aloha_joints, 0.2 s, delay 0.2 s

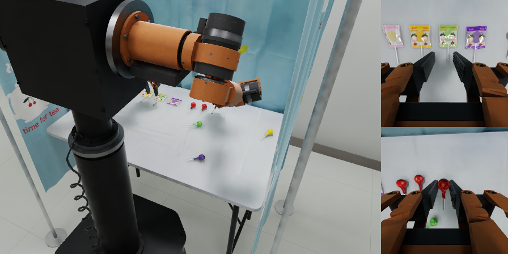R joints 148 -94 -116 -44 14 85 21, 618 -162 71, 26 -1 -96, -2 -100 1, 23. L joints -118 -93 144 -77 -9 86 -52, 568 158 66, 26 -1 -97, -2 -100 0, 37. Camera -544 -562 902, 71 33 -63, 43 -90 1
[-2.060, -1.620, 2.512, -1.342, -0.158, 1.508, -0.915, 0.51, 2.579, -1.633, -2.022, -0.763, 0.248, 1.476, 0.373, 0.32]

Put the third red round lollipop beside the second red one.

[-2.060, -1.620, 2.512, -1.342, -0.158, 1.508, -0.915, 0.52, 2.600, -1.690, -2.039, -0.583, 0.231, 1.304, 0.378, 0.16]
